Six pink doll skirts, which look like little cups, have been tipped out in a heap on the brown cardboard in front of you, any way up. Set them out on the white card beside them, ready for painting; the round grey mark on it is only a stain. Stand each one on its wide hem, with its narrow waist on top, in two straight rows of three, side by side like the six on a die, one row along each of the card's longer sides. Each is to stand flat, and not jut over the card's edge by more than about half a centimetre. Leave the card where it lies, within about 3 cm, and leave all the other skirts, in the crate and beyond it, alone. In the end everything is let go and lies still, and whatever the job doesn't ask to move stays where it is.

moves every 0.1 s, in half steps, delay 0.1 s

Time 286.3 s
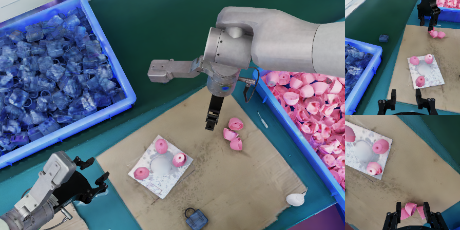C572 R523734330495598483523518596040e586627313 L460722297556557559573500431037e411678180

R547498527492486499500
R539500521492486499500
R533500518492486499500e506512500
R527502514492484499500e508520501
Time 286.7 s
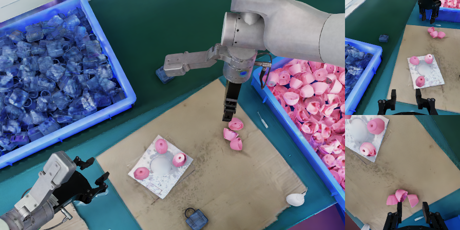C572 R532734334498597477512523596038e586625312 L460722297556557559573500431037e411678180

R521506507491486501500
R514506504496492500500
R513506505496492500500
R514506504491488501500e501522503
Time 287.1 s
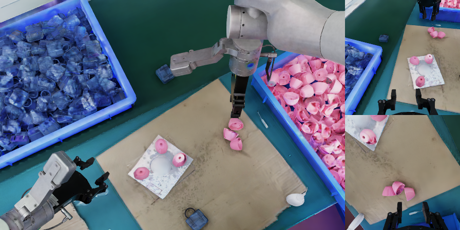C572 R536734335499596472504528596038e587627313 L460722297556557559573500431037e411678180

R512506503494492498500e504524502
R505508498494492500500
R509508499491488501500
R508512501491486501500
